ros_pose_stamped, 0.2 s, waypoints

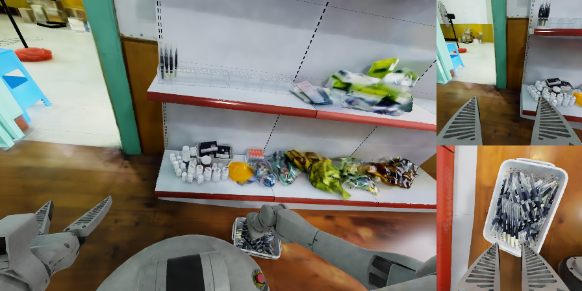R 380 -322 175, 26 -1 -97, -96 4 -26, 44. L 335 251 604, 92 -2 -38, -1 -100 2, 119. Base. Head -14 42. Camera 46 15 1047, 72 -23 -65, -19 -97 14
right_pose: {position: {x: 0.3798, y: -0.3224, z: 0.1749}, orientation: {x: -0.685, y: 0.716, z: -0.093, w: 0.092}}
right_gripper: {position: 0.0442}
left_pose: {position: {x: 0.3351, y: 0.2511, z: 0.6035}, orientation: {x: 0.832, y: 0.003, z: 0.555, w: 0.012}}
left_gripper: {position: 0.1191}
base: {forward: 0.0000, left: 0.0000, turn_left: 0.000}
head: {pan: -0.240, tilt: 0.731}

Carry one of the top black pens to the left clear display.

right_pose: {position: {x: 0.3736, y: -0.3308, z: 0.1634}, orientation: {x: -0.686, y: 0.713, z: -0.107, w: 0.101}}
right_gripper: {position: 0.0357}
left_pose: {position: {x: 0.3351, y: 0.2511, z: 0.6032}, orientation: {x: 0.832, y: 0.003, z: 0.555, w: 0.012}}
left_gripper: {position: 0.1190}
